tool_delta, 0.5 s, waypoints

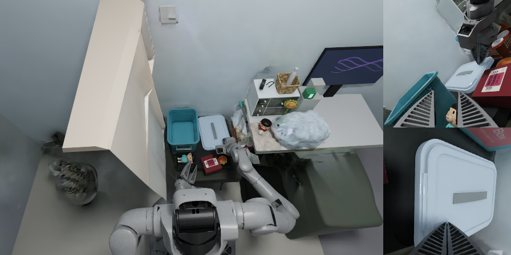R 222 1323 698, -10 75 65, -15 -66 74, 0. L 11 1228 487, 31 11 94, 68 67 -30, 36. Camera 1352, 0 86 52, 100 -1 0

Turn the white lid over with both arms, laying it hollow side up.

R496486491500500500500 L500500500500500500501
